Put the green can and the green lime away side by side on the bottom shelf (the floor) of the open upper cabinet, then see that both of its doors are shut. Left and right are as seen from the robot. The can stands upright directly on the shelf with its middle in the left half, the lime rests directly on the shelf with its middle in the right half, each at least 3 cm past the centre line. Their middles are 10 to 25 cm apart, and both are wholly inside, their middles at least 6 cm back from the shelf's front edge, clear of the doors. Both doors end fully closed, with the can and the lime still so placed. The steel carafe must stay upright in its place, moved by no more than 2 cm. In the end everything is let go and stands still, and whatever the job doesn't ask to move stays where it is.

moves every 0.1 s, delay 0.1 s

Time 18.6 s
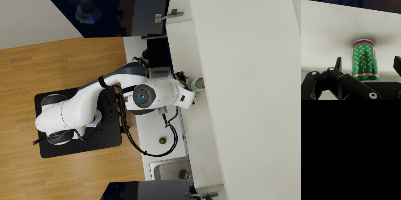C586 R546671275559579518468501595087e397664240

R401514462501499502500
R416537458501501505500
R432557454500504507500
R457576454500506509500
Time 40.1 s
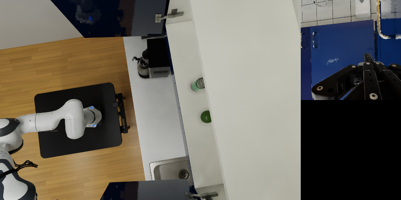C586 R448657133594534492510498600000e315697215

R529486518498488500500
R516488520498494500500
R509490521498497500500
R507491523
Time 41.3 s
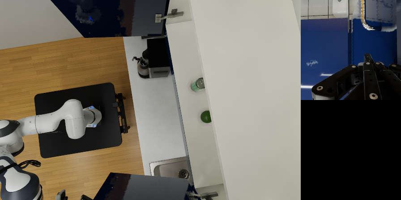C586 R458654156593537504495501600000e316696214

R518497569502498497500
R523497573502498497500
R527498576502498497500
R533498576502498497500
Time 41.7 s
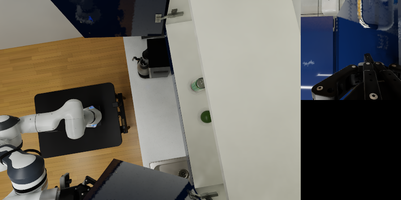C586 R463653178593537506493501600000e314696219

R537498575502498497500
R542498572502498497500
R547498569502498498500
R554498566502498499500
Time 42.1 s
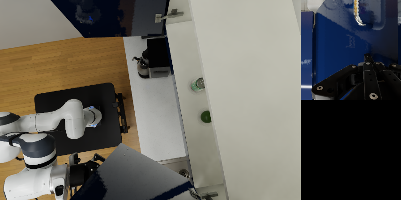C586 R472654199593535508491502600000e315694222

R561498565502498499500
R566497561503497499500
R570497558503497499500
R572496552503497499500
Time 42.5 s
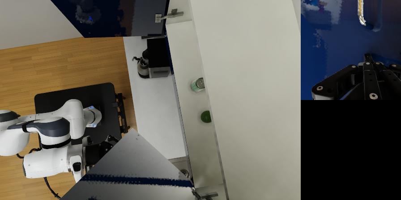C586 R485654214593535509489502599000e321687224

R574493547503497499500
R574491541502498499500
R574490537502498499500
R571490532502498498500
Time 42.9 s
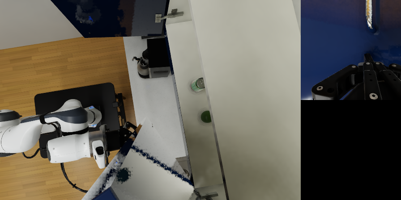C586 R502656227593536511487502599000e334676224

R567490529503498498500
R562490525503498498500
R557489522503498498500
R551489518503498498500
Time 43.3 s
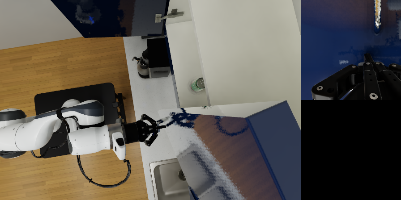C586 R518656234592536513486502599000e348668225

R547489515503498498500
R541490512503499498500
R536490510502499498500
R530491509502499498500
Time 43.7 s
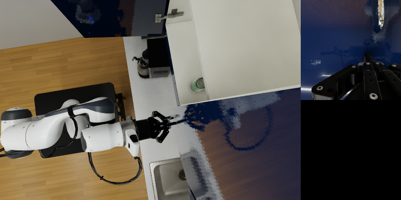C586 R528655237592536514485501599000e358665226

R525491508502499498500
R522492508502499498500
R521492507502499497500
R518493507502498497500
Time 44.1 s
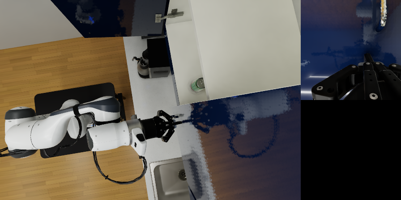C586 R533655237592536514485501599000e363664227

R515493507502498497500
R512493507501498498500
R510493506
R509493506
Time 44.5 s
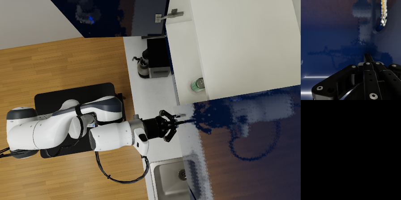C586 R535655238592536514485500599000e365663227

R509494506
R508496506
R507497504
R506498503
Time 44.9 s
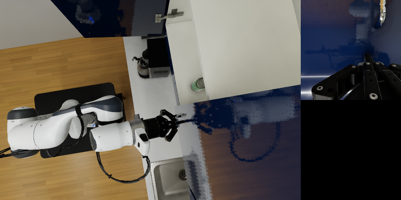C586 R536654238592535515484500599000e365663227

R506498503
R506498503
R506498503
R506498503
R506498503
R506498503
R506498503
R506498503
R506498503
R494498503
R482498503
R458499508
R435501513500498499500
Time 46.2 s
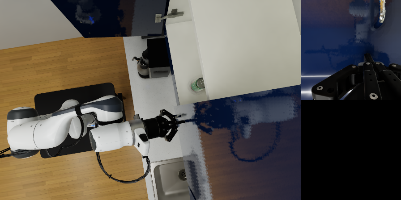C586 R534652239593535516483500599000e362664226

R418506527500495501500
R409512539500493502500
R410517551500491504500
R414521557499490504500
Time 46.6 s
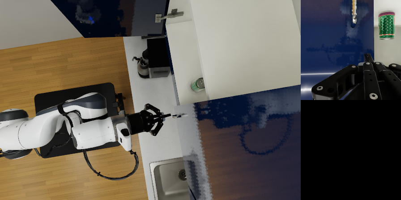C586 R518650247592533522477500597000e350668225

R419523560499490504500
R422524561499489504500
R424524562499489504500
R425523561499489504500
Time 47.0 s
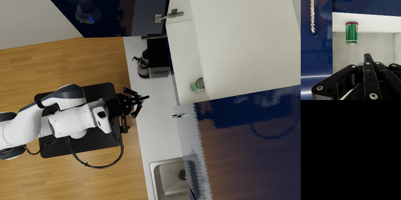C586 R494653269587536534463501593000e334677221

R426522560499490504500
R427522560499490504500
R431521556500490504500
R436521552500491504500
